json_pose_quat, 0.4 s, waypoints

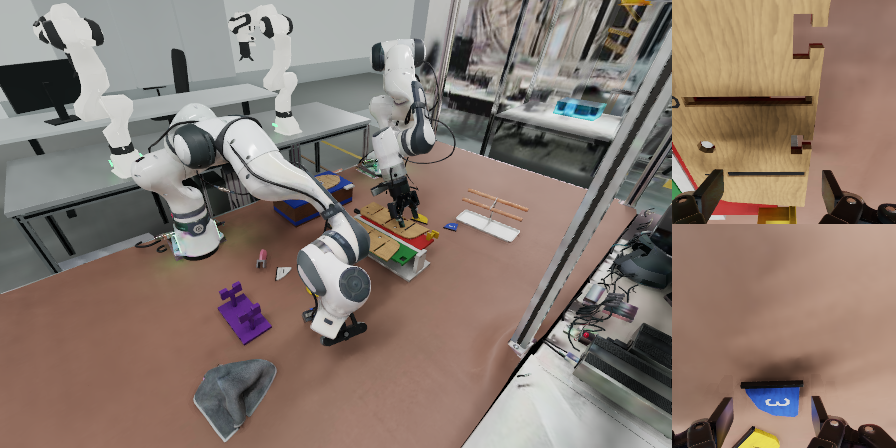R 557 -365 25, -53 13 -84, -24 -97 1, 66. L 490 106 113, 49 3 -87, -7 100 0, 78. Camera 1050 -716 775, -63 52 -58, 64 77 0
{"right": {"position": [0.557, -0.365, 0.025], "rotation": [0.032, -0.952, 0.119, 0.280], "gripper": 0.066}, "left": {"position": [0.490, 0.106, 0.113], "rotation": [0.252, -0.031, 0.967, 0.009], "gripper": 0.078}}

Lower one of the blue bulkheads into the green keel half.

{"right": {"position": [0.559, -0.365, 0.015], "rotation": [0.036, -0.954, 0.118, 0.273]}, "left": {"position": [0.489, 0.107, 0.112], "rotation": [0.249, -0.030, 0.968, 0.005]}}
